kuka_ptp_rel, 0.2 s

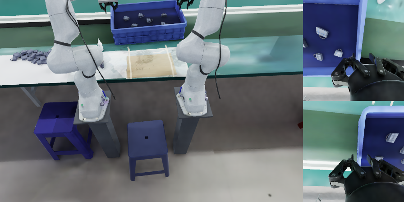R joints -16 34 15 -88 -9 131 -4, 744 -353 181, 18 0 -98, -6 100 -1, 54. L joints 14 36 -27 -87 23 127 -26, 733 228 179, 15 3 -99, -9 100 1, 59. Camera -710 -24 934, 59 -2 -80, -6 -100 -1

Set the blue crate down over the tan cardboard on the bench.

R: PTP_REL {A1 0.64, A2 1.58, A3 -0.14, A4 2.56, A5 -0.23, A6 -0.83, A7 0.12}
R: GRIP(54.1)
L: PTP_REL {A1 -0.10, A2 -0.04, A3 0.10, A4 -0.09, A5 -0.06, A6 0.05, A7 -0.03}
L: GRIP(58.8)
